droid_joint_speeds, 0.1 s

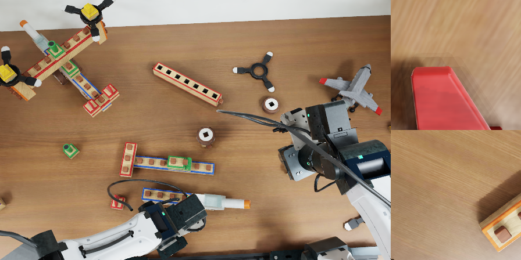R joints 10 63 57 -62 -3 -10, 235 -199 193, 34 12 -93, 37 -93 2, 55. L joints -60 79 28 -40 -1 2, 80 101 16, -1 1 -100, -88 -47 0, 54. Camera 30 27 893, 36 -1 -93, -5 -100 -1

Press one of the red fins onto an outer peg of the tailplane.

[0.00, 0.00, 0.00, 0.00, 0.00, 0.00, 0.42, 0.00, 0.00, 0.00, 0.00, 0.00, 0.00, 0.46]
